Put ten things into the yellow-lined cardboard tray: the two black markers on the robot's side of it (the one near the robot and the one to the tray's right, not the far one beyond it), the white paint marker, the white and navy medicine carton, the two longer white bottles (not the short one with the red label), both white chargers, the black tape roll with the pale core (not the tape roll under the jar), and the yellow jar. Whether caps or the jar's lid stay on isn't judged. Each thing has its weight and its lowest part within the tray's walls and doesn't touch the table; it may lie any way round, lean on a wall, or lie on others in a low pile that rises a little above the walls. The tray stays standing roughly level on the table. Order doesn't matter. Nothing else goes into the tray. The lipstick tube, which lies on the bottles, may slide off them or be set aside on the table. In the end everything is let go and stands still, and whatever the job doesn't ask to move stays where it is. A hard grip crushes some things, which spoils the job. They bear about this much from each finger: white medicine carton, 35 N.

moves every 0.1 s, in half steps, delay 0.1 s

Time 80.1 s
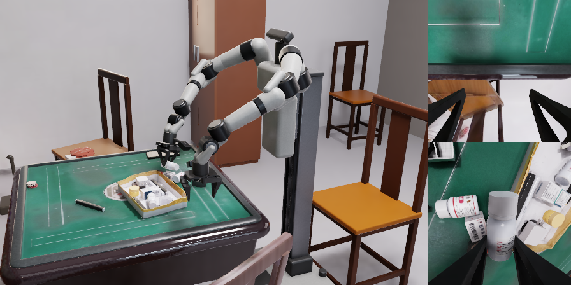C520 R450689689488596474441472424035e496600771 L491681596500600500594500533088e564586626

R510502425498490495490
R507502426498490495490
R510502425498490495490
R510502455497494497490
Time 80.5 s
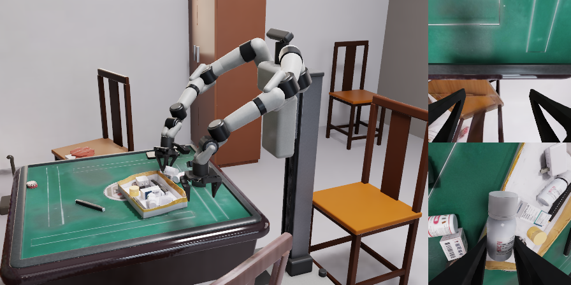C520 R450689675492596472445472421035e495604761 L491681596500600500594500533088e564586626

R510504459499494497490
R504506459499494497490
R502506458499494496490
R512502466499494496490
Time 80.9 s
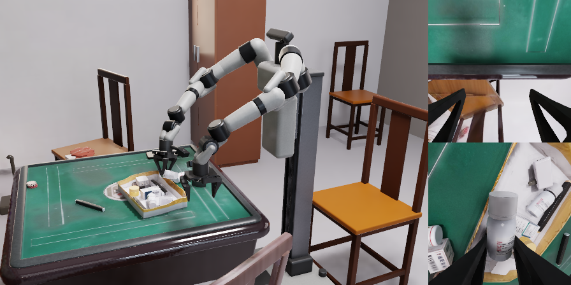C520 R451690667495595471448472419035e495607754 L491681596500600500594500533088e564586626

R509504476
R502506482501498498490e504516484
R501506479e504516484
R507508481499496497490
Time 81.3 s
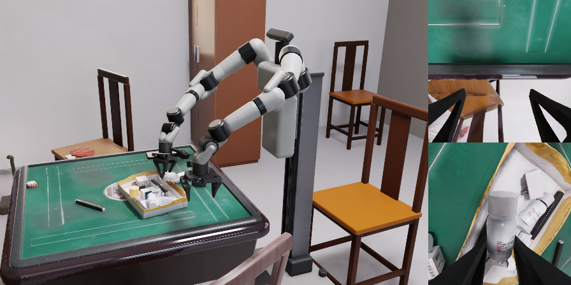C520 R451690662496595470449472418035e496609749 L491681596500600500594500533089e564586626

R507508486
R504504489
R502502488
R503502486
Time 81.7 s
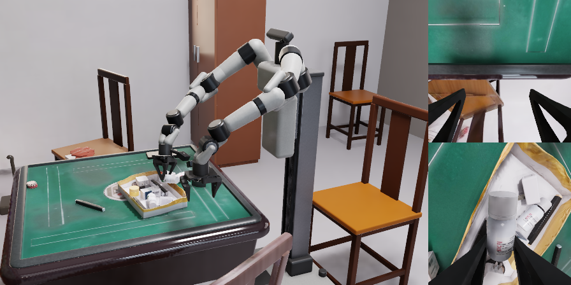C520 R451692659497595469450472418034e497611746 L491681596500600500594500533089e564586626

R503502486499498497490
R505502493
R503502499
hold
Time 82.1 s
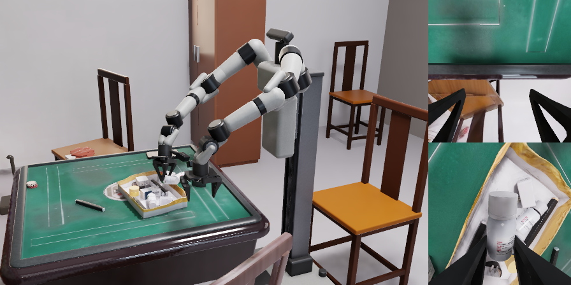C520 R452692657498595469450472418034e497611744 L491681596500600500594500533089e564586626

hold
hold
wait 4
R503508486512500502490
R504514472521502506490
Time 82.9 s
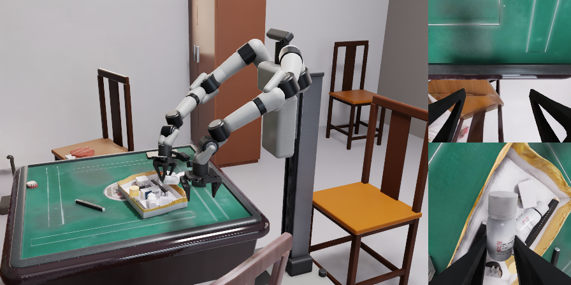C520 R451692658498596471450474417034e498611742 L491681596500600500594500533089e564586626

R512522453525502507490
R517530447523502506490
R518544466514500503490
R526552480
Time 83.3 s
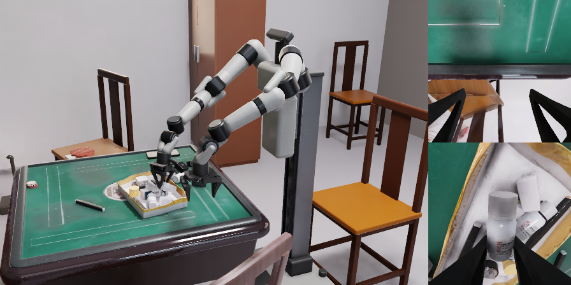C520 R450697652492599487449485415034e504611726 L491681596500600500594500533089e564586626

R515546495
R502540507
R503518499498500499514
R505502493498500499513
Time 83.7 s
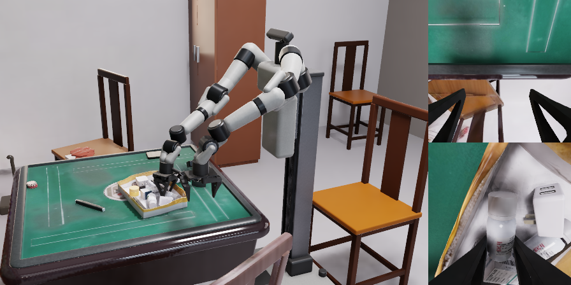C520 R452706652493599489449487415035e506618723 L491681596500600500594500533089e564586626

R501498496500500500510
R496498499
hold
R499496496
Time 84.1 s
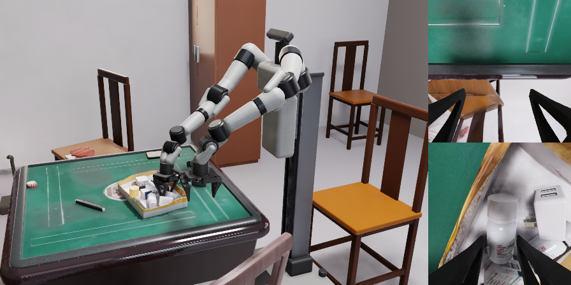C520 R453707652494599489449488415045e506619723 L491681596500600500594500533089e564586626

R499480497
R499468502
R487440508
R477430517501504504500e476456538
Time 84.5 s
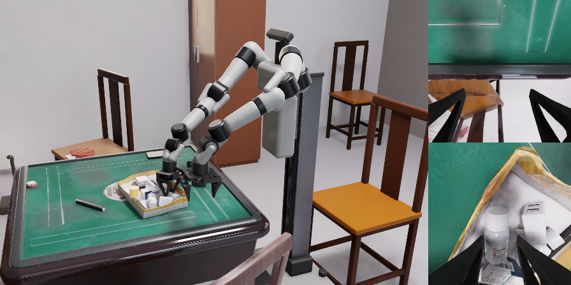C520 R457702648496599487452487413045e506614723 L491681596500600500594500533089e564586626

R478418532508506503540e465468562
R494416547514504497540
R508412550519502494531
R508402548520504492511
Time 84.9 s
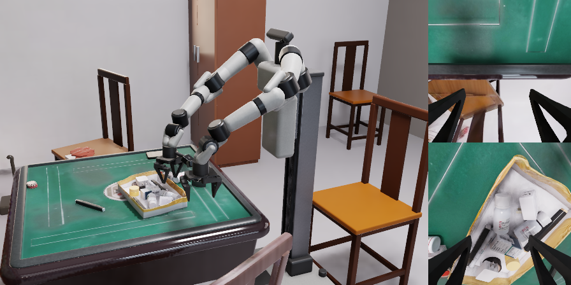C520 R458686653498600493451493413082e501606731 L491681596500600500594500533089e564586626

R499440533512504496500
R489480517
R492506512
R492506510
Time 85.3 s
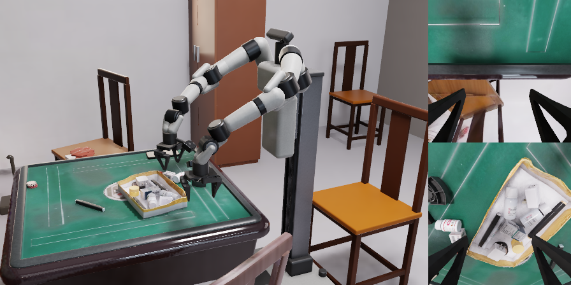C520 R459675657501600500450500413088e499599735 L491681596500600500594500533089e564586626

R494502506
R494502506
R494502504
R497500503
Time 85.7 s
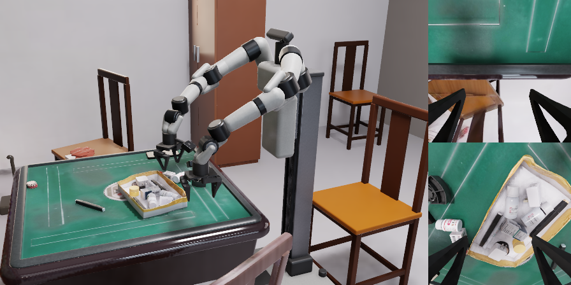C520 R458676658501600500449501414088e499599735 L491681596500600500594500533089e564586626

hold
hold
hold
hold
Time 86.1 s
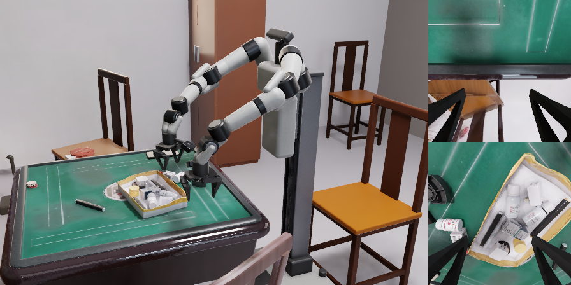C520 R458676658501600500449501414088e499599736 L491681596500600500594500533089e564586626

hold
hold
hold
hold
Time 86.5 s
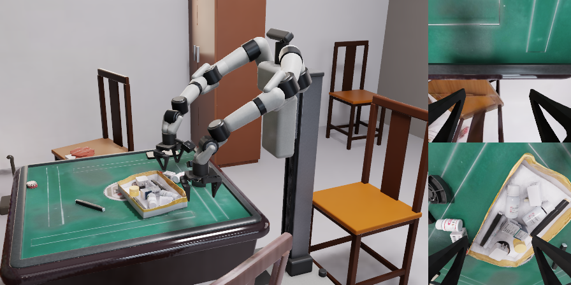C520 R458676658501600500449501414088e499599736 L491681596500600500594500533089e564586626

hold
hold
hold
hold
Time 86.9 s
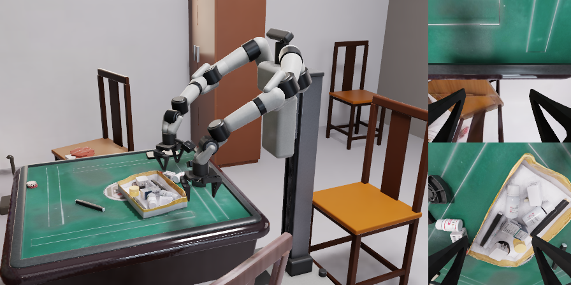C520 R458676658501600500449501414088e499599736 L491681596500600500594500533089e564586626

hold
hold
hold
hold
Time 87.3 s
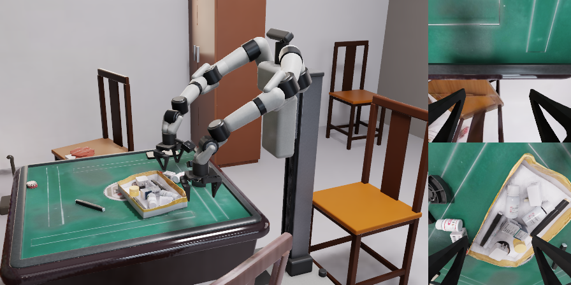C520 R458676658501600500449501414088e499599736 L491681596500600500594500533089e564586626

done
